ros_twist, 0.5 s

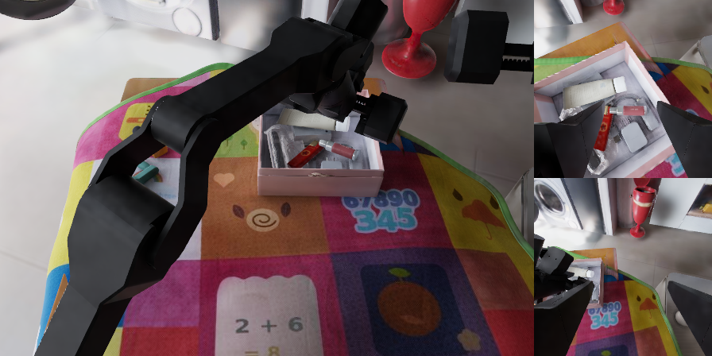R 351 -290 303, 78 -12 -61, -15 -99 0, 86. L 480 -152 112, 49 -33 -81, -55 -83 1, 61. Camera -18 -5 572, 63 -3 -78, -5 -100 0

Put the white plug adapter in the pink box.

right_twist: {linear: {x: 0.000, y: 0.000, z: 0.000}, angular: {x: 0.00, y: 0.00, z: 0.00}}
right_gripper: {position: 0.086}
left_twist: {linear: {x: 0.020, y: 0.016, z: 0.000}, angular: {x: -0.05, y: 0.01, z: 0.03}}
left_gripper: {position: 0.062}
